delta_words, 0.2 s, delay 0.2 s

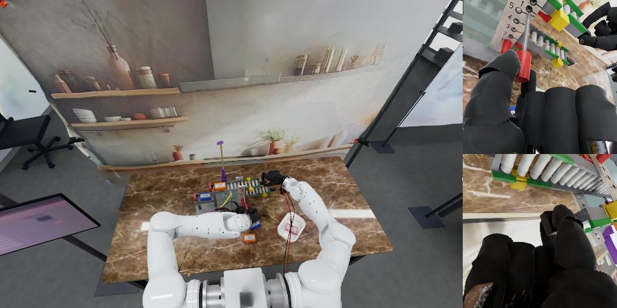R 172 1068 698, -85 51 -12, 14 0 -99, 10, tips 16 -133 202, 20 -152 185, -24 -127 100, -12 -129 91, 9 -120 82. L 64 1087 539, -31 47 83, 92 38 12, 16, tips -18 129 201, -10 148 189, -28 125 101, -16 122 93, 2 118 86. Camera 1237, -2 75 66, 100 2 0

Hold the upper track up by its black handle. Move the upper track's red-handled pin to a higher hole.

R left 1 up 13 away 1 tipright 2 close 10t500499500i500500500l500500500 L left 2 up 11 near 2 tipaway 0 close 16t500500500i500500500m500500500
